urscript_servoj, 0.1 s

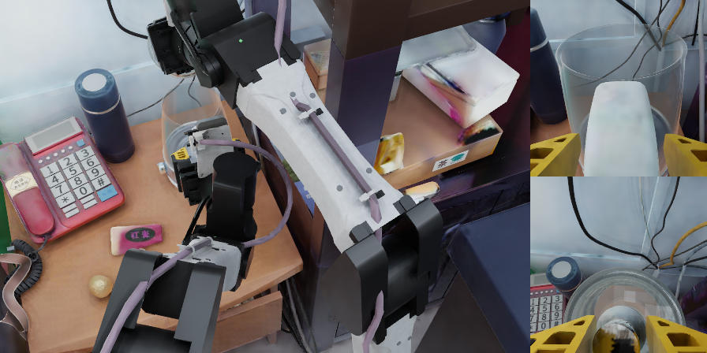R joints 14 106 118 -48 8 5, 503 -44 351, 81 7 -57, 9 -100 0, 30. L joints -32 108 52 38 -30 -8, 465 -47 141, 97 -2 -26, -3 -100 -2, 53. Camera -98 55 916, 52 -19 -83, -34 -94 0
servoj([0.2448, 1.8512, 2.0647, -0.8370, 0.1341, 0.0867]) # right
rq_move(173) # right
servoj([-0.5664, 1.8855, 0.9094, 0.6680, -0.5150, -0.1444]) # left
rq_move(112) # left

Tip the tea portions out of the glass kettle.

rq_move(255) # right
servoj([-0.6008, 1.7879, 0.8624, 0.6375, -0.5487, -0.1568]) # left
rq_move(110) # left
